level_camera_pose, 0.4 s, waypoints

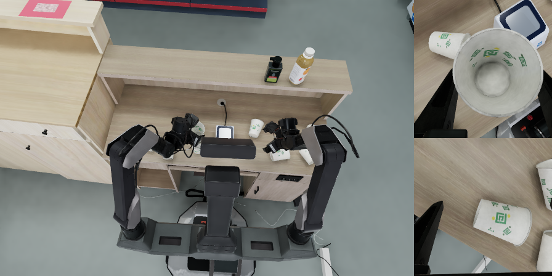R 328 1030 508, -12 89 44, 81 -17 57, 106. L -39 955 524, 46 63 62, 80 -1 -60, 67. Camera 1158, 1 89 46, 100 -1 0
R582757377488589544581483557106 L490739381546563562580499440067

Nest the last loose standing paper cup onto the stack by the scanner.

L490748381543564563583499444056
